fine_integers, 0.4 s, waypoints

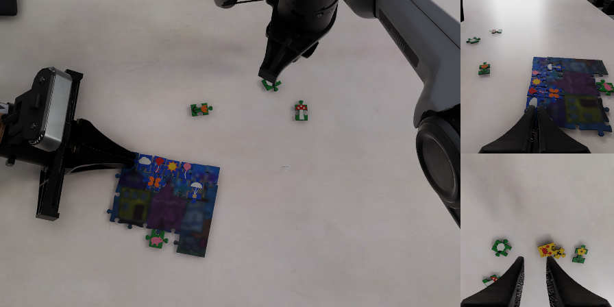R 409 -129 41, 1 1 -100, 87 -49 1, 20. L 278 62 11, -10 -89 -44, -99 10 2, 1. Camera 19 -10 831, 31 -6 -95, -1 -100 6
40927,-12851,4119,27115,15855,195,2004,27815,6239,1113,14484,-15826,8864,139

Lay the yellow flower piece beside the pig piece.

44216,-15389,3943,27528,15111,294,1930,27811,6240,1118,14482,-15831,8862,110
